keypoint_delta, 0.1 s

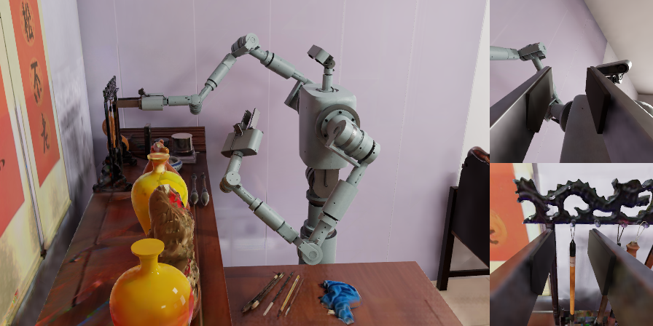R -510 442 1933, -99 1 -12, -12 0 99, 36. L 28 442 1747, 29 -66 69, 74 -30 -61, 35. Camera 1059, 0 34 94, 100 0 0

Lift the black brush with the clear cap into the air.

R503496501500500495499500503 L500500500503499497497501503
